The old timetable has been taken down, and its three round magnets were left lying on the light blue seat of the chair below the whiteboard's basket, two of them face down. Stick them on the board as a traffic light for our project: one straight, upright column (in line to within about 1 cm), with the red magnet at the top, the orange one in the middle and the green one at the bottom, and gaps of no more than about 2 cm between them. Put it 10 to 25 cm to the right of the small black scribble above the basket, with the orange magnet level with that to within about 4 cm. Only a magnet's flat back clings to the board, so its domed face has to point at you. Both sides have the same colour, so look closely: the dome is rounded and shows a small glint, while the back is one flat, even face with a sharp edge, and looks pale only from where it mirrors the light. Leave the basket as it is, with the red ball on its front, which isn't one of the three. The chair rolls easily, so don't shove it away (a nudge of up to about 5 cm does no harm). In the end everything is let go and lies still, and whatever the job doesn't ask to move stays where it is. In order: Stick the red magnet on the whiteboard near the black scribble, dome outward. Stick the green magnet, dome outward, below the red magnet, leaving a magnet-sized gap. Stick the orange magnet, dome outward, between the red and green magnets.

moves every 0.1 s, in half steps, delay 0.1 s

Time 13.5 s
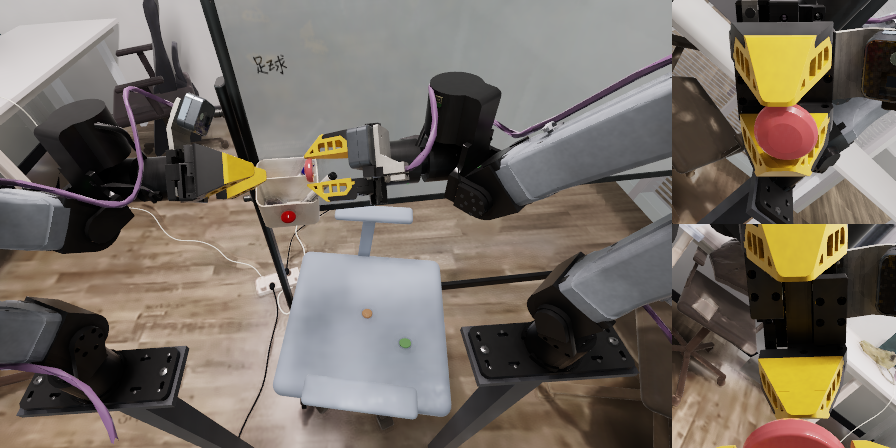C548 R483567335400501495495431572030 L471571336600500507505430429068

hold
hold
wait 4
L506500500
L514500501
L530500502
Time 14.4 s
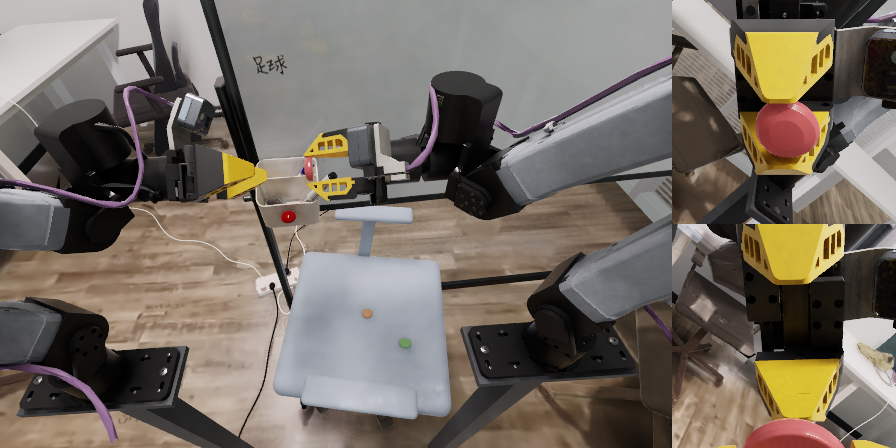C548 R483567335400501495496430571030 L471571336600500506505430428068

L542500507
L553498514
L559494522
L560486526504494498500
L558482528506492496500
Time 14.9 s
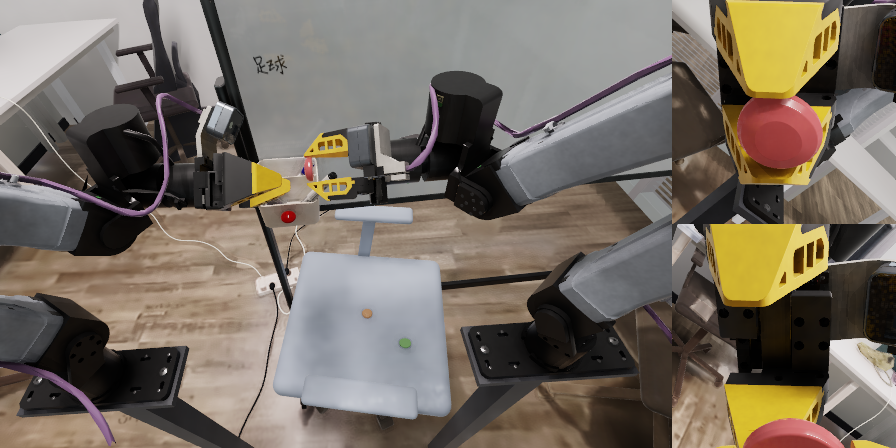C548 R483567335400500495496430571030 L480573333600502503504428430068

L546482527506492496500
L534482526506492496500
L520482525506492496500
L515484521506494496500
L511486519504496496500
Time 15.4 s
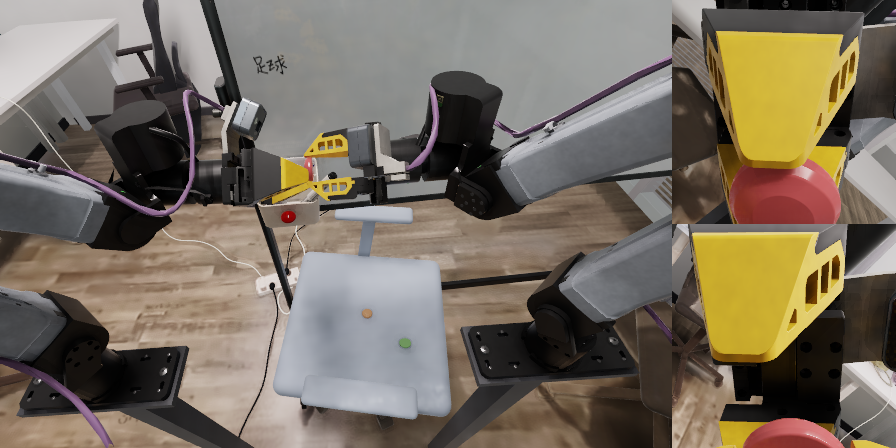C548 R483567335400500495496430571030 L487573334600503505506429430068

L509486517504498496500
L509484515
L509484515504500496500
L507486513
L504492506
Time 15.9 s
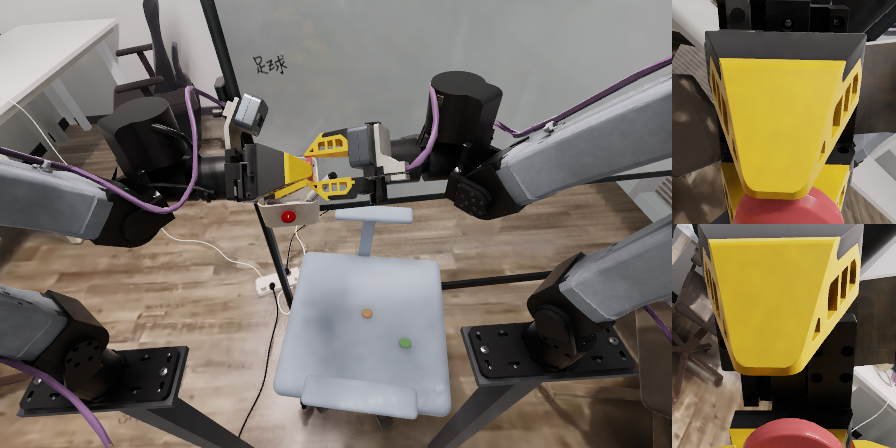C548 R483567335400500495496430571030 L488572336600502506506430429068

hold
hold
hold
L498500502500500500460
L500500502500500500460
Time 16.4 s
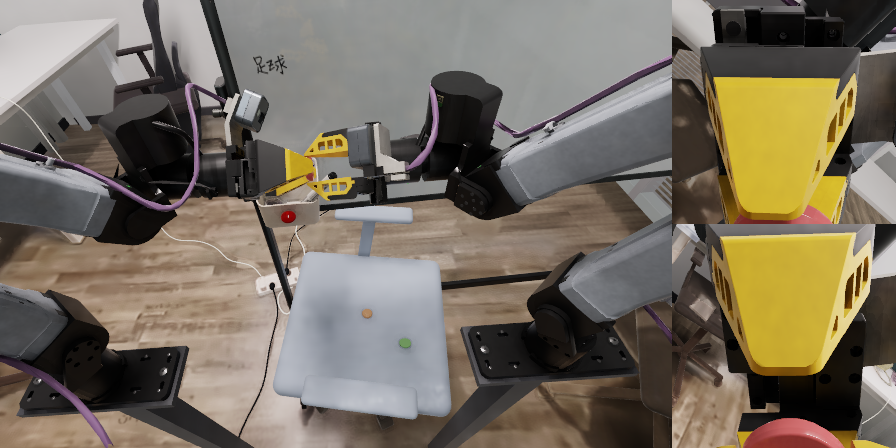C548 R483567335400500495496430571030 L488571337600501506505430429058

L500500500500500500470
L500502500500500500489
L500502500500500500490
L500502500500500500490
L500502500500500500490
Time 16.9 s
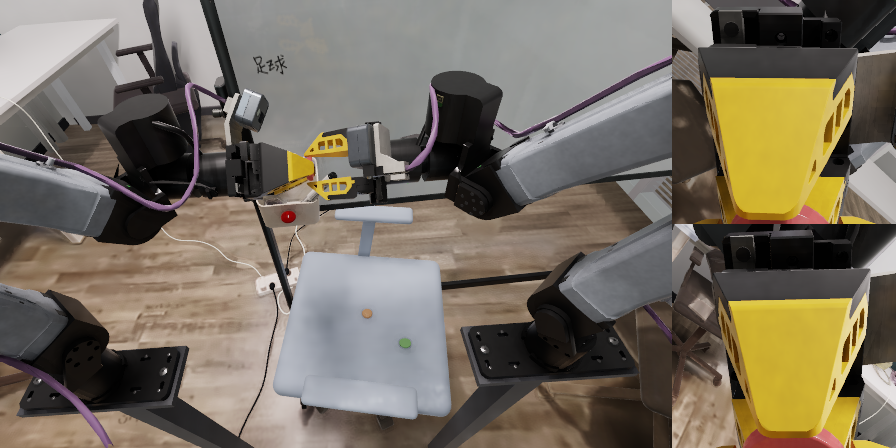C548 R483567335400501495496430571030 L488571337600500506505430429030

hold
hold
hold
hold
R500500500500500500520 L500502500500500500504
R500502500500500500520
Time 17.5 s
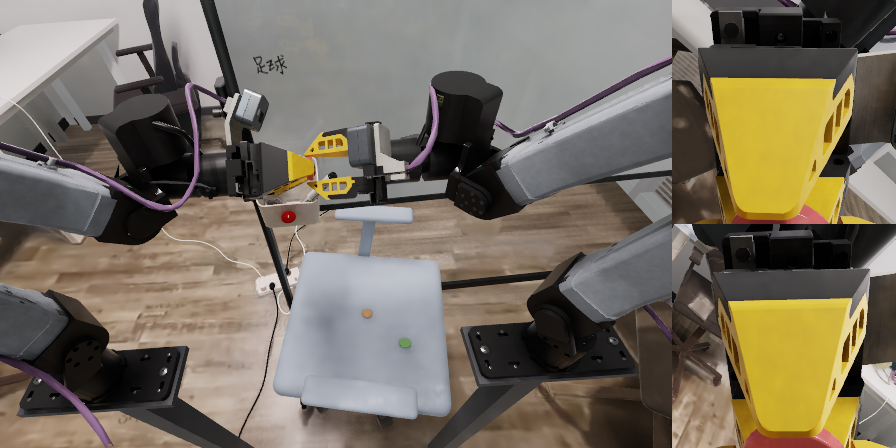C548 R483567335400500495496430571033 L488571337600500506505430429030

R500500500500500500513
hold
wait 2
R518500501 L482500497
R534500502 L466500496500498502500
R548506501499500492500 L450500495504488506500
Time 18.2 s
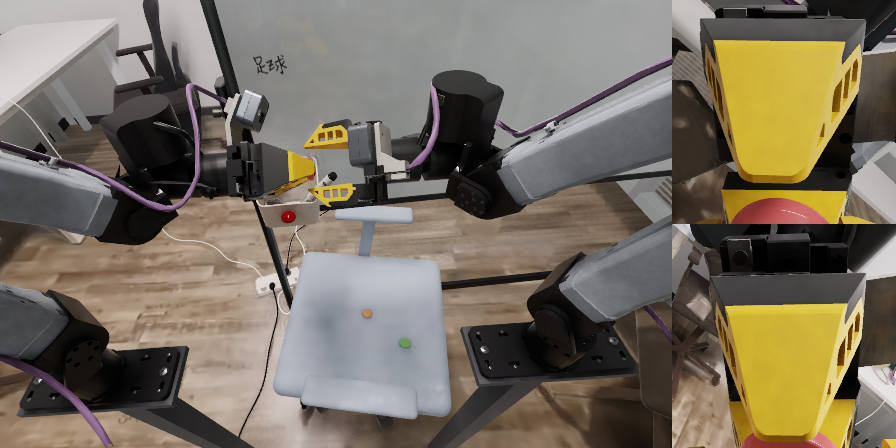C548 R484566336400500496498429571048 L488571338600500507505430429030

R551520493495498482500 L441502490507480511500
R553558488490496469500 L452508493511472517500
R553588488487498461500 L463520508509462523500
R553634491483498453500 L480530527506454526500
R555664492484498447500 L491534538504450530500
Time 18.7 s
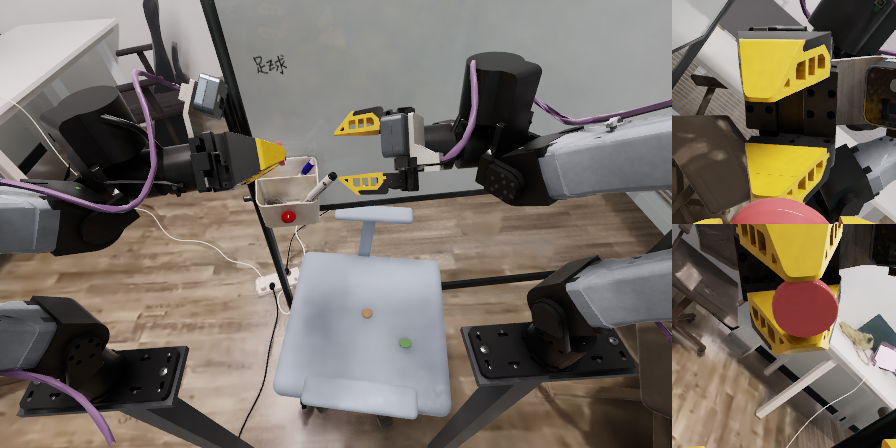C548 R494566339400507502496425566048 L480565338597500522517438424030

R553688488482498445505 L505528544506450532500
R551702483482496445505 L510510555512448531500
R551710479482496447505 L514490559518446527500
R553708480486498447500 L516488563518444527500
R555698480489498449500 L518494567516442529500
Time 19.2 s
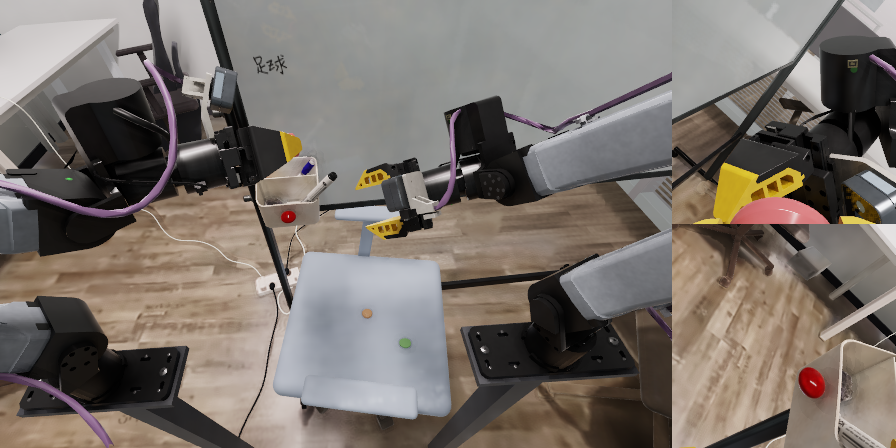C548 R502595341407536503476431569054 L483565345588510547544446428030

R555688482493498451500 L519492569518442531500
R555680486497498454505 L519486569518442529500
R553674490501498456505 L520482567520442529500
R553668493503498456506 L518480565520442529500
R554664498503498456500 L518480561520442529500
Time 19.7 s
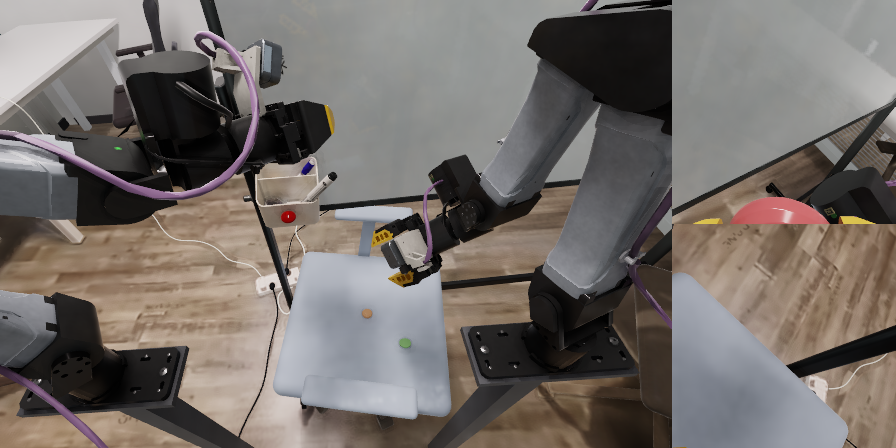C548 R511631340422563500457447573060 L491562357568515571571461441030

R552658505505496456500 L518478561520442529500
R549656513507496456500 L518480559518442531500
R552658507505496454505 L518480559518442531500
R556660498501498452505 L516480555518444531500
R557662490499498450500 L516484555516444533500
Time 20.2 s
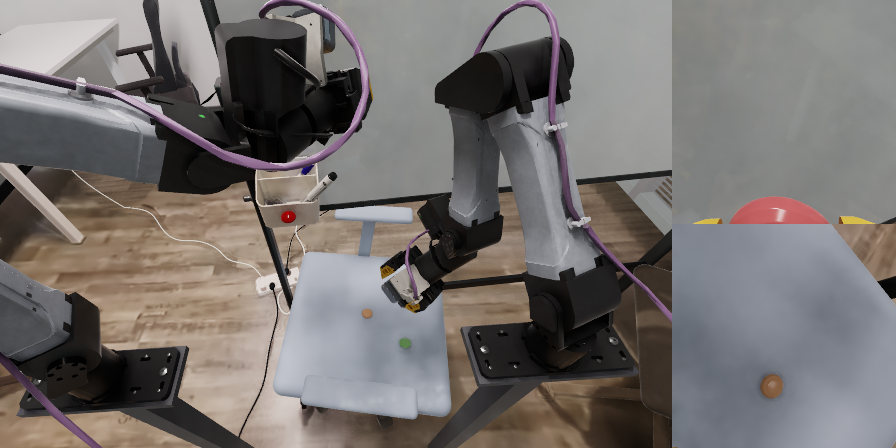C548 R519662344443582502443459571065 L499557369541512591590476463030

R557662484495498448500 L516484555516446533500
R552664475494496443500 L514486555514448533500
R550664469492498439500 L512490553512450535500
R547652459488500439500 L509492551510454533500
R550642449484504439500 L505494550508458531500
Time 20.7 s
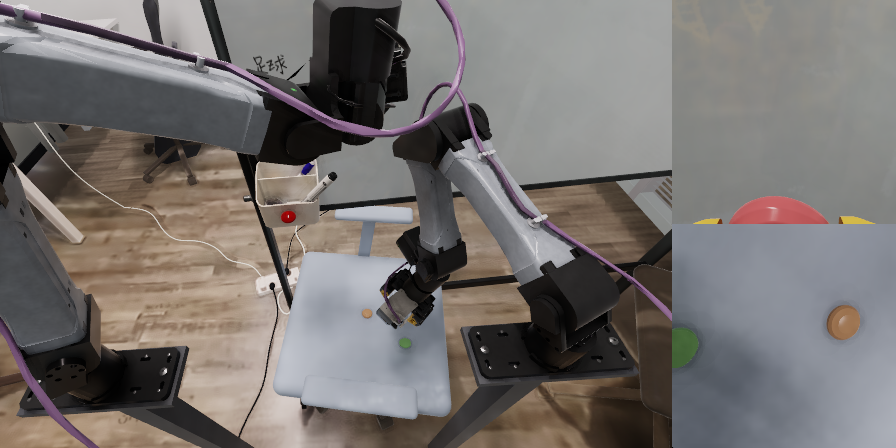C548 R523693351468594508431471567067 L505552381511505599599490490030

R556620438480508445500 L497500552506466526500
R563608426475508448500 L490500553505472522500
R570584418475508456500 L483502551503478518500
R572570413472508462500 L483502545503482516500
R570548412472508468500 L488506527501488514500
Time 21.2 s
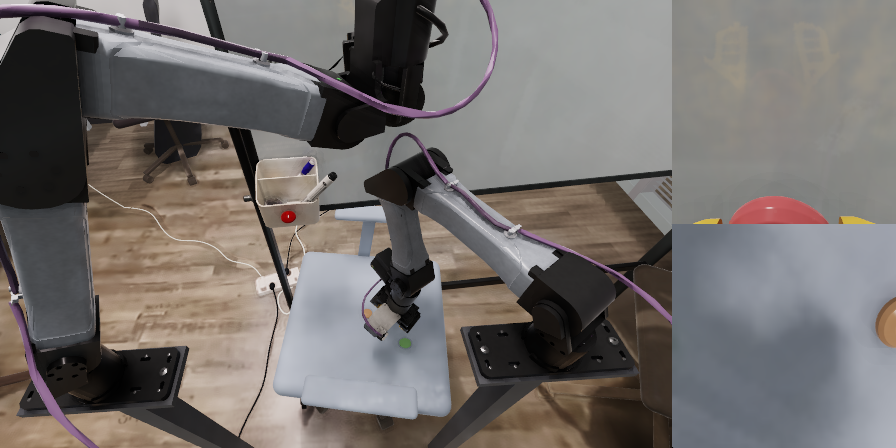C548 R521713354487598512427483566067 L506550390494501600600499506030

R562532418474506474500 L493508516499492512500
R557522422475504478500 L495510510497494510500
R555520422475504480500 L495510510497496510500
R553520421475502480500 L497510510497496508500
R553520421475502482500 L497512510497496510500
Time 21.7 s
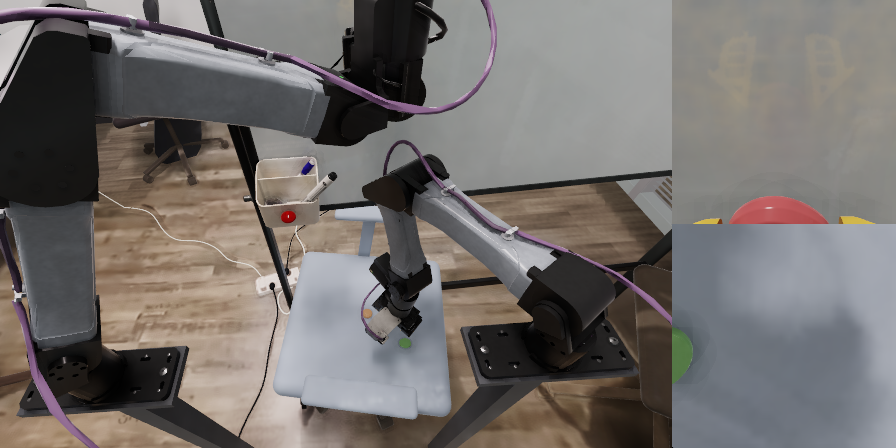C548 R523715353492599511428486568067 L505549392491499600600501509030

R549518427477502482500 L497512508497496508500
R536512446483502487500 L496510506497498508500
R522504465489502491500 L498506502
R513500481492500495500
R509498489
